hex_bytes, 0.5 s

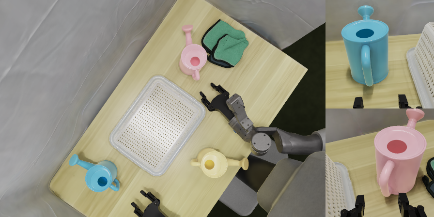R 161 916 111, -58 37 72, 78 0 62, 43. L -89 948 -284, -77 26 59, 61 0 79, 46. Camera 1042, 0 100 5, 100 0 0

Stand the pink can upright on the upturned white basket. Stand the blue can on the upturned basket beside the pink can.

76981C8EC7376EB8496528AD74390F8378667EB501
